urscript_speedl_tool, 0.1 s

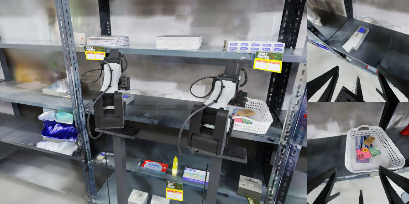R 344 309 856, 34 53 78, 90 5 -43, 96. L -187 297 992, -11 65 75, 99 0 14, 86. Camera 473, 0 35 94, 100 -1 0

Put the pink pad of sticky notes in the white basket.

halt
